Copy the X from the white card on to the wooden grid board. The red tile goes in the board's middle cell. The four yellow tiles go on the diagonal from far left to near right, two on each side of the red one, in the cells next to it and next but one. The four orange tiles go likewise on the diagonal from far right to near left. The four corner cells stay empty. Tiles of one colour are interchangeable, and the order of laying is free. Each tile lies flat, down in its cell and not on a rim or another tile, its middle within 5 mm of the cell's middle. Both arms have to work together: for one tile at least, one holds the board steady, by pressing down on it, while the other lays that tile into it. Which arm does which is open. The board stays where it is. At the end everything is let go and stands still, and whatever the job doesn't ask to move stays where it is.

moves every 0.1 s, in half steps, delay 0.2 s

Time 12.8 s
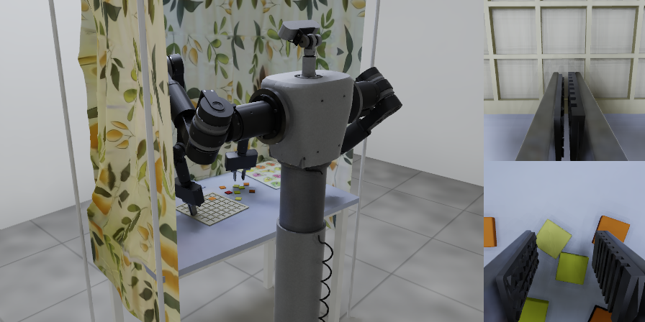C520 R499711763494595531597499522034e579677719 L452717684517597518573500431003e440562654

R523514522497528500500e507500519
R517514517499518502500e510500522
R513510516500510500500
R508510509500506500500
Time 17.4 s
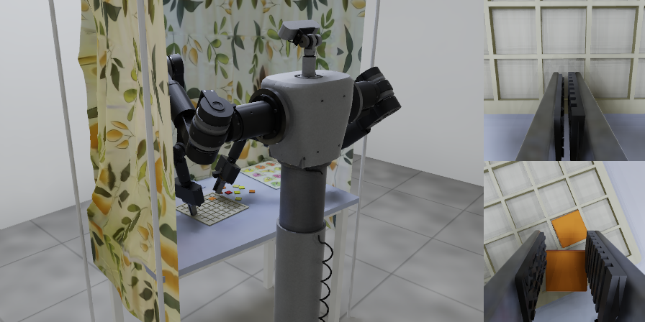C520 R472709722457589485454493589024e583675732 L452717684517597518573500431003e440562654

R470502458499468504500
R474504465500480503500
R482506474500490500500
R487508484
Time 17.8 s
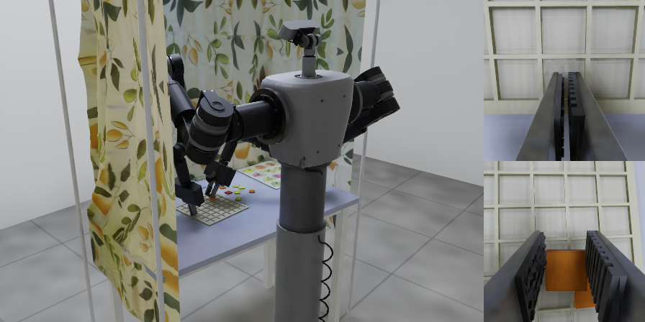C520 R464710711461588472429491570024e576671732 L452717684517597518573500431003e440562654

R500512494
R510514501
R512514502
R510512501
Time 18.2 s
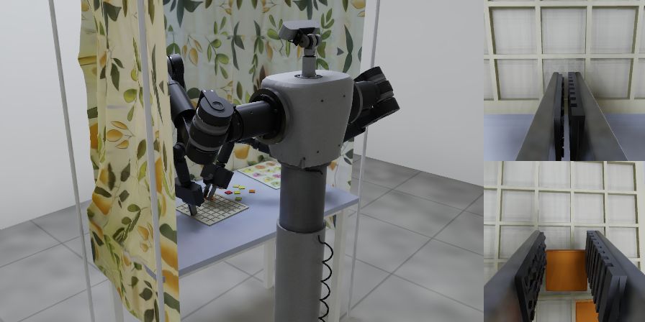C520 R463712710461588471429491569024e574670731 L452717684517597518573500431003e440562654

R506506500
hold
hold
hold
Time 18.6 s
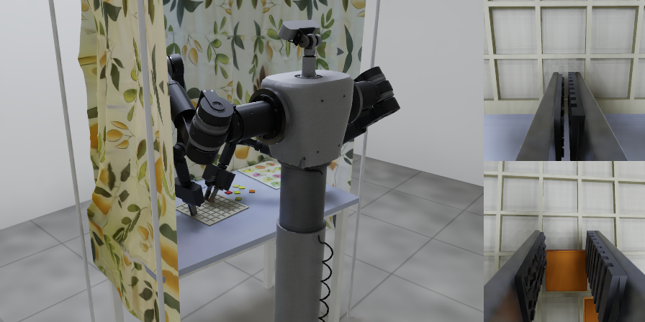C520 R465713710461588471429491570024e576671731 L452717684517597518573500431003e440562654

R502506501502498501500
R504510501
R507512501
R506510500
R508506499
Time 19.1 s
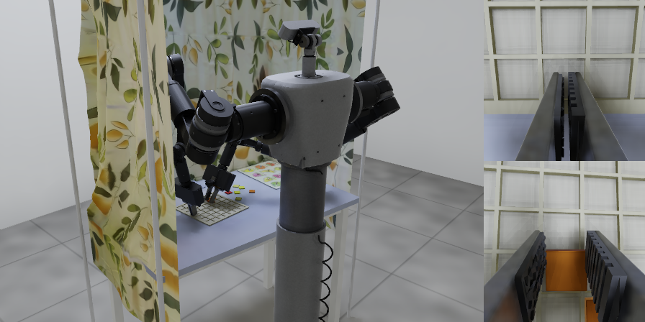C520 R465715710461588471428491569024e577672730 L452717684517597518573500431003e440562654

R508502499
R504502501
hold
hold
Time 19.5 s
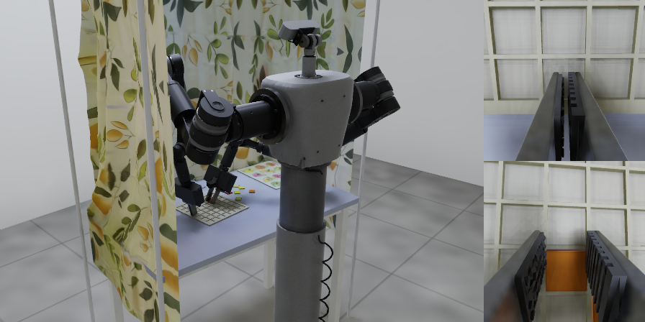C520 R466716710461587472428490569024e578673730 L452717684517597518573500431003e440562654

hold
R500500500502500501514
R500500500502500501510
hold
hold
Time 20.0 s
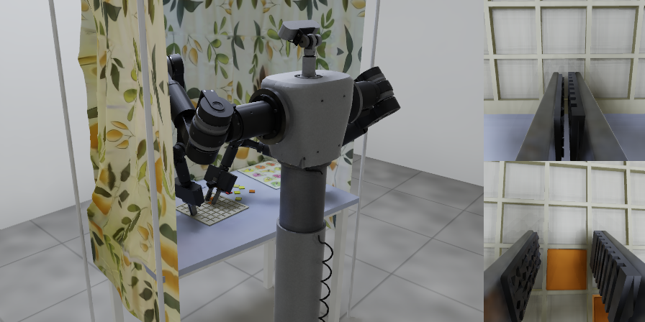C520 R467716710461587472428490569034e578673730 L452717684517597518573500431003e440562654

hold
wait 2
R499486502
R496472502
R500470518501514498500
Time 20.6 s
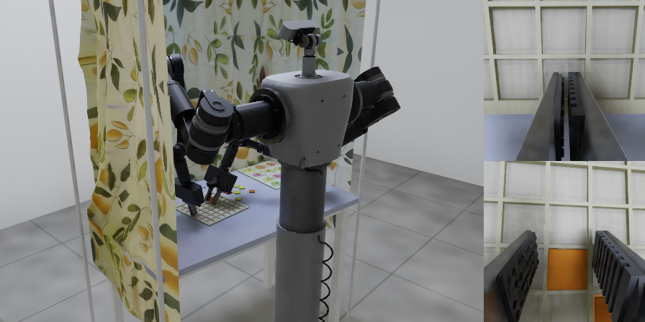C520 R467715709461588472428490569034e578673731 L452717684517597518573500431003e440562654

R508474531501526496500
R525478560501542493500
R537482589502558488500
R547490608500566487500
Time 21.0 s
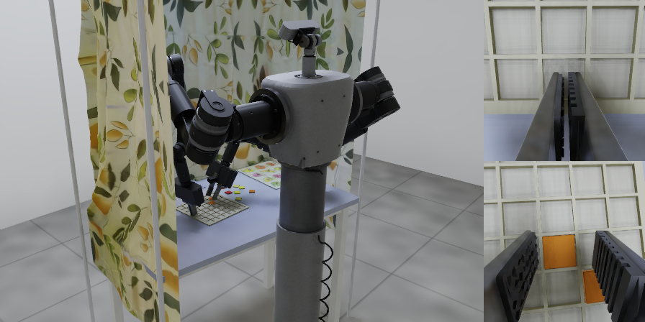C520 R469710717460589481443492582034e579673732 L452717684517597518573500431003e440562654

R551492617498570487500
R552500615495566488500
R549506610495560490500
R545514596496550492500e514506502
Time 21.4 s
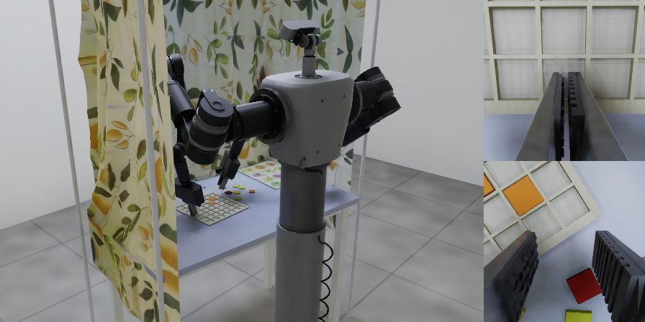C520 R479708741464593499490497599034e584674736 L452717684517597518573500431003e440562654

R541516582495540493500e510506498
R528520553495528496500
R522524539497518497500
R514518520497508497500
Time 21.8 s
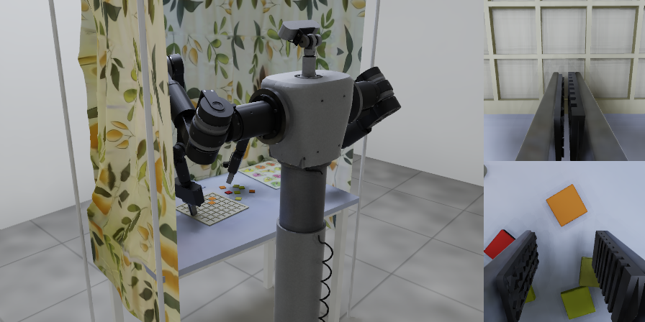C520 R488711758470595507521500598034e587675737 L452717684517597518573500431003e440562654

R506510508
R500504503
hold
hold
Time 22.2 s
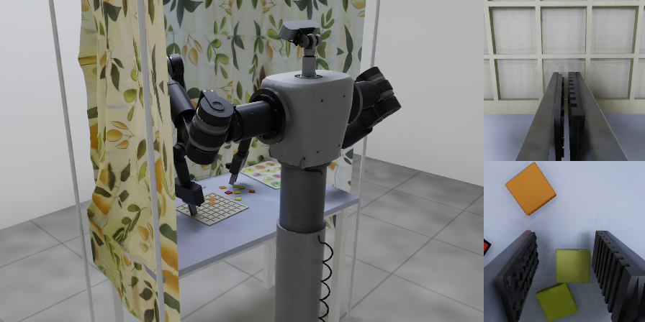C520 R490714761472596507525501597034e588675737 L452717684517597518573500431003e440562654

hold
R506510502
R509520505
R507520504
R504516501
R502510501500500500495
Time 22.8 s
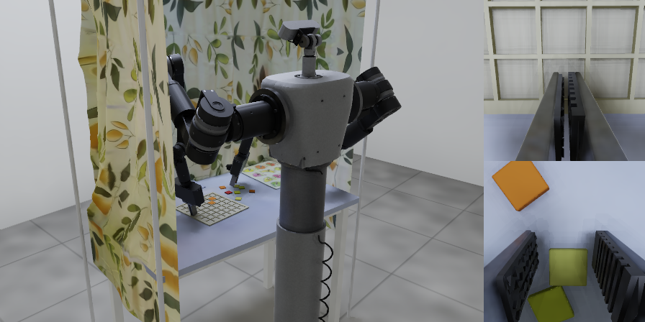C520 R491717762471596507525500597034e590676737 L452717684517597518573500431003e440562654

R502506501500500500495
R502504501500500500490
R500502500500500500490
R498500499500500500491
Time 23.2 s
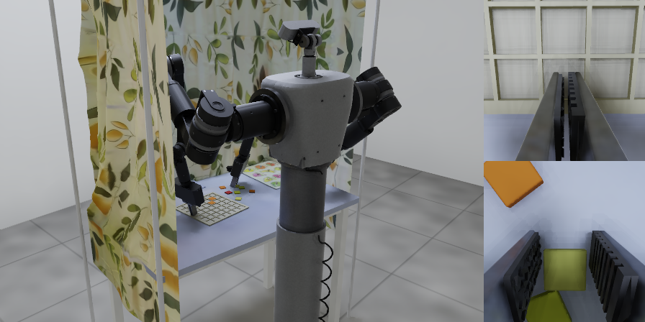C520 R491718762471596507526501597026e590677737 L452717684517597518573500431003e440562654

R501500498500500500493
R500500500500500500495
R497484500500500500495
R496468499500500500505
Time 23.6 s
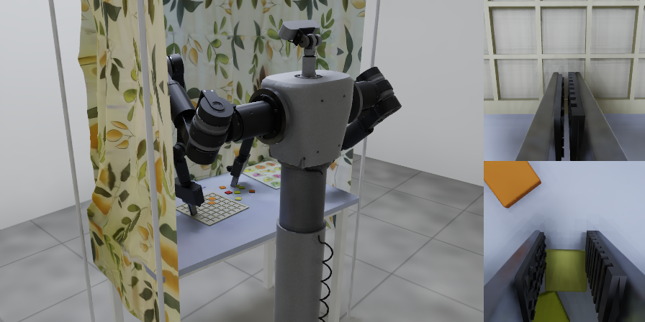C520 R491718762471595507525500597024e590676737 L452717684517597518573500431003e440562654

R495472488502492501500
R494478479503484503500
R493482452503472505500
R490482428505462507500
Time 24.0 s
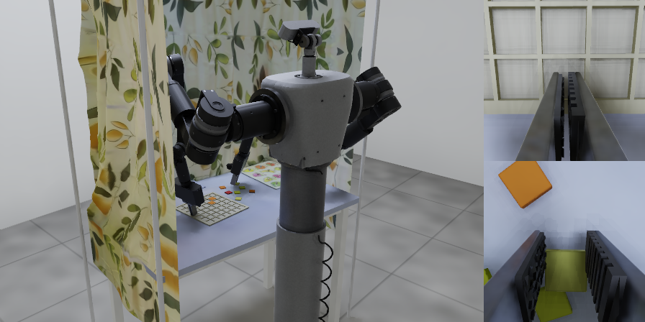C520 R490714760471595506520500598024e590676737 L452717684517597518573500431003e440562654

R490484407505452510500
R490488392504444511500
R489494383504440511500
R489496377502438513500e504516464
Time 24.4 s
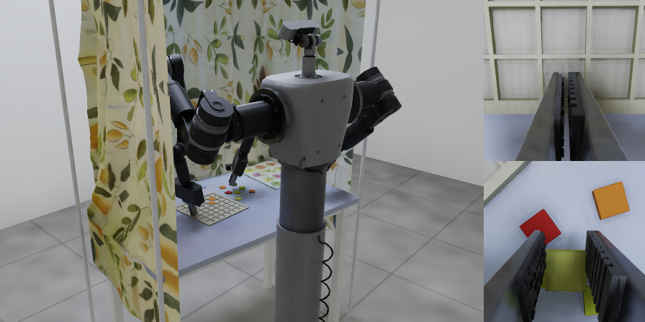C520 R488710741463593497484497599024e591678735 L452717684517597518573500431003e440562654

R490498379501442511500e498514462
R491500377498444512500
R491502390498454509500
R491506406498464506500
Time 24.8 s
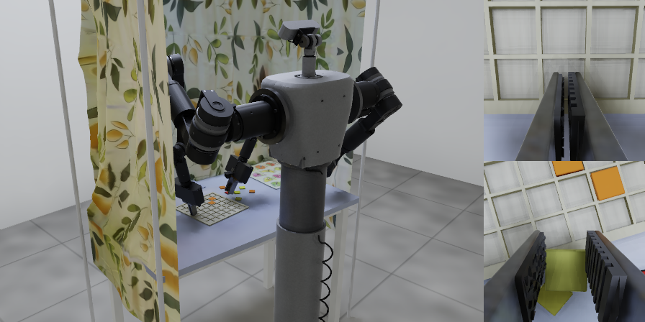C520 R486709719460590482446493584024e592681730 L452717684517597518573500431003e440562654

R492508433499478504500
R497512458499492502500
R504514480
R511516496
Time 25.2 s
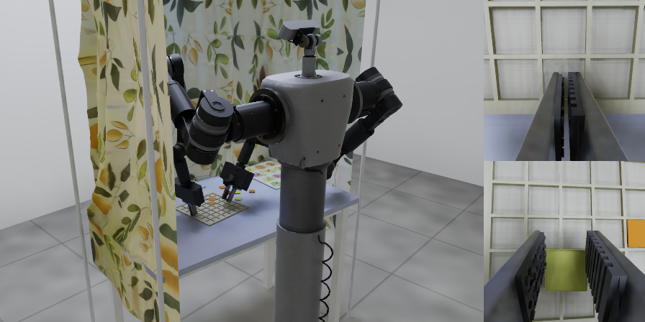C520 R484710700461588472429491570024e591682725 L452717684517597518573500431003e440562654

R512516502
R509512502
R504506501
hold
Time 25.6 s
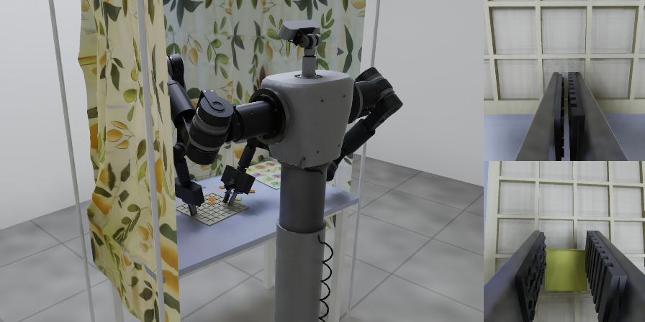C520 R486713700461588471429491569024e593683724 L452717684517597518573500431003e440562654

hold
hold
R504504498502498501500
R508510496504494501500
R510512498
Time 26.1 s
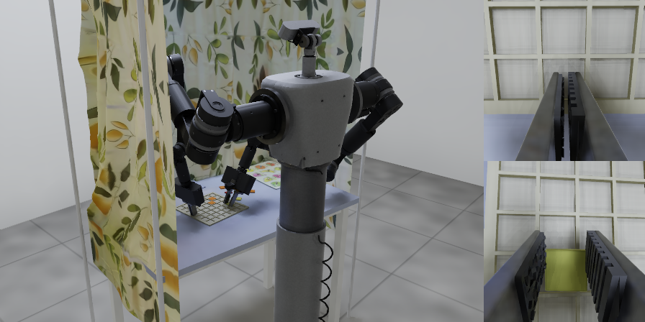C520 R486714700461588471428491569024e593683724 L452717684517597518573500431003e440562654

R507510501
R507506501
R508502499
R504500501
